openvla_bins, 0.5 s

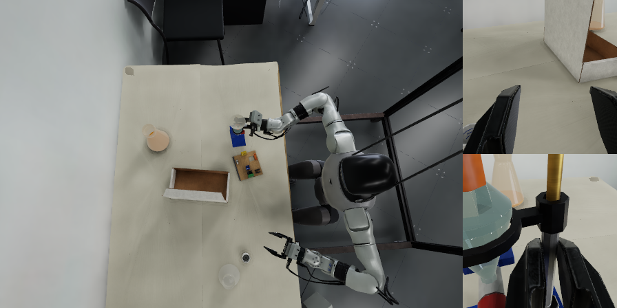R 21 -133 1058, -98 -12 18, 16 -96 22, 10. L 141 327 949, -91 -36 21, 40 -89 23, 49. Camera 1143, 0 -25 -97

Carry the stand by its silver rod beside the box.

139 169 116 127 118 88 0 128 128 128 128 128 128 152
